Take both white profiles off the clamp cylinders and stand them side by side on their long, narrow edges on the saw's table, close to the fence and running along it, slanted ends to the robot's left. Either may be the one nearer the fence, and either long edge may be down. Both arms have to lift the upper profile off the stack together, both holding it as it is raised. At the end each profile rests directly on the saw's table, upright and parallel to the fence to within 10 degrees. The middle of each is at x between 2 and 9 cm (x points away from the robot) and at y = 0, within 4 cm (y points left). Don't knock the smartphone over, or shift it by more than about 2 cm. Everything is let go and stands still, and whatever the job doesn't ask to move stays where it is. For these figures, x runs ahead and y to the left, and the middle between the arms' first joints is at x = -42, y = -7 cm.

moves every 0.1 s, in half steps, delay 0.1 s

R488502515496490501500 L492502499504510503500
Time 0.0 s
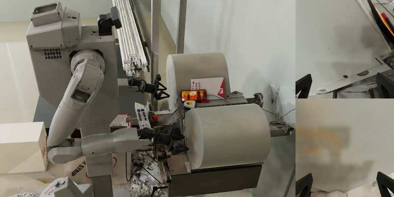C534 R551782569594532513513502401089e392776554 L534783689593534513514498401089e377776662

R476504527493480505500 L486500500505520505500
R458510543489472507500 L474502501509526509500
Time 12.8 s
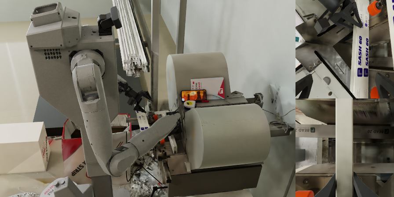C534 R536820631496589546599497514021e458779533 L503792663578539451449585487087e368740737

R505510507 L456540526500504544500
R503510504500502498490 L464536525500502544500
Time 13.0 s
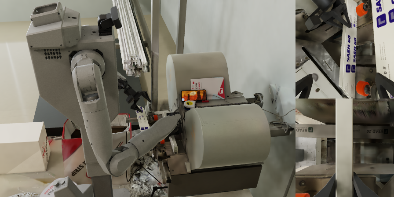C534 R537821631497589546599496515021e458779534 L499795666570549449437576486087e369735742

R506506503 L469536520500502544500
R506506501 L474536515498504542500
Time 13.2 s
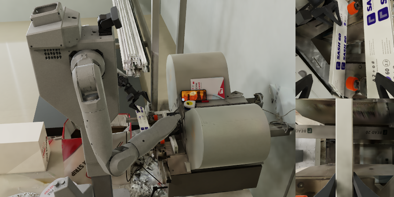C534 R537821632498588547599495514021e458779534 L497797667563558448426566485087e371733745

R504504501500502500518 L482534516498504542500e542492530
R504504501500502500518 L488532517498502542500e547498526
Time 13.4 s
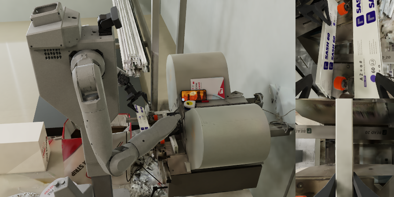C534 R537821632498588547599495514021e458779534 L494798667553564445418554484087e374732747

R502498498500500500518 L490534517500502542500
R500488500500500500505 L492534513500502542500
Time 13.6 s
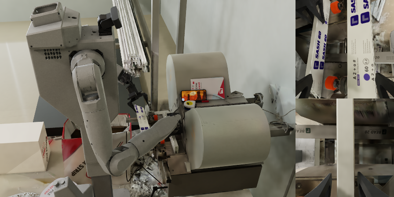C534 R538822632498588547599495514036e458779534 L493800667543570443411542484087e378732749

R502462500 L495532509498502542500
R500438500 L499530510499502540500
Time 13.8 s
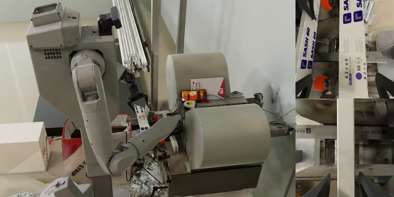C534 R537821632498588547599495514039e458779534 L492803667532574441405528484087e382734750

R500422498500500500505 L503526510499500538500
R504418497498502500505 L501522506499500536500
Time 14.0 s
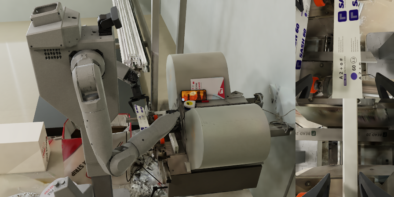C534 R536817632496588547599496514039e458779534 L492804667524576440403518484087e386737750

R504436497 L501516508499500526500
R499438496498500500521 L503512510500500512500
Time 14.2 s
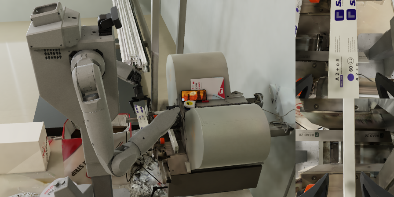C534 R536808632496588547599497514044e461778532 L492805666513578438401504484087e390740749

R487434494499500504521e517492492 L494514511503500506500
R491444495498500502512e515494494 L488516511505500507500
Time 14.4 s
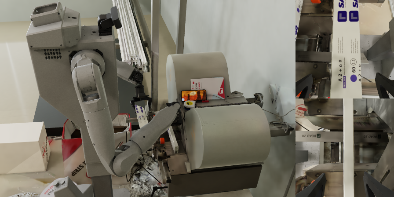C534 R534803632495589546599498515058e463777531 L493805666512577438401502484087e392741749

R492444499500502500522 L489514509503500506500
R492450497500502500521 L489514509503502506500
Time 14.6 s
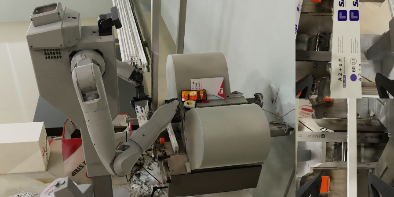C534 R533797632494589546599499515068e464777530 L493805667511578438401501483087e392741749

R491456495500502500512 L493510507
R495464495 L496508503
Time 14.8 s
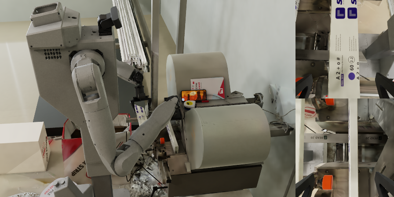C534 R531794632494588546599499514084e465776530 L492806667510578438401500484087e392741749

R499478496 L498502502
R498482498498500502500e520488485
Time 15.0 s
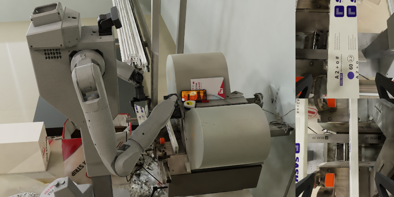C534 R531790631494588546599499514084e466776529 L492807667509579439401499484087e392741749

R496482497e522486483
R499476496
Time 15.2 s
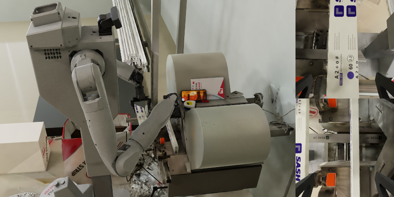C534 R529790631493589545599500514084e467775528 L492807667509579439401499484087e392741749

R503476494
R496480497
